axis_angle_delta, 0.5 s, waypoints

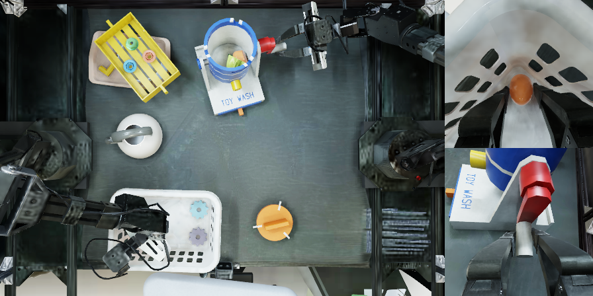R 268 -131 107, -10 86 -50, 95 24 22, 17. L -227 236 25, -38 43 -82, 74 67 1, 28. Camera 8 16 870, 1 -1 -100, 0 -100 1

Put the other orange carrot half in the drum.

right position: -0.2 0.1 -0.1; rotation: -0.72 0.41 0.57 0.5; gripper: 0.0
left position: 8.4 -6.2 16.3; rotation: 0.04 -0.17 0.98 32.3; gripper: 0.0
